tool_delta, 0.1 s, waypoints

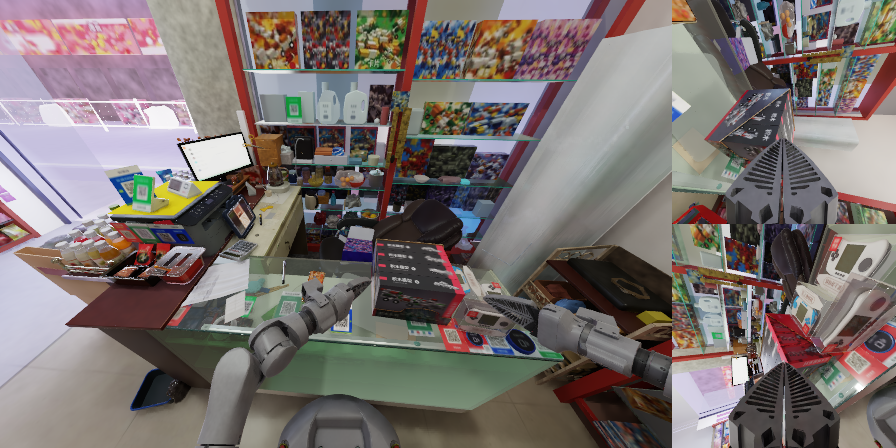R 466 510 327, -42 43 80, 19 90 -38, 0. L 106 512 391, 71 25 66, 18 -97 17, 0. Base. Camera 743, 0 58 81, 100 -1 0

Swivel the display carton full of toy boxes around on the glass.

R505507517502500498500 L504489514500500502500 B500501500
